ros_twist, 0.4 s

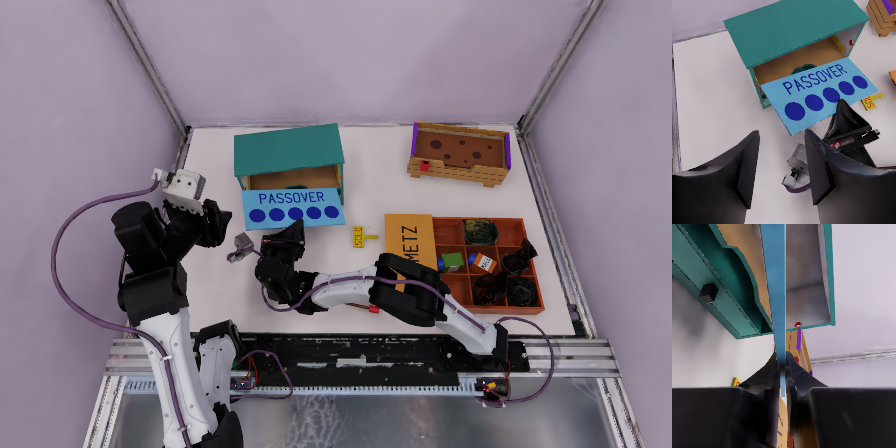R 293 150 149, 100 6 -5, 7 -27 96, 6. L 227 290 320, 91 -27 -32, -29 -96 0, 43. Camera -159 29 954, 49 3 -87, 1 -100 -2

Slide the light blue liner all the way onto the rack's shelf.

right_twist: {linear: {x: 0.059, y: 0.009, z: 0.003}, angular: {x: 0.01, y: 0.00, z: 0.00}}
right_gripper: {position: 0.000}
left_twist: {linear: {x: 0.000, y: -0.002, z: 0.000}, angular: {x: 0.00, y: 0.01, z: 0.00}}
left_gripper: {position: 0.044}
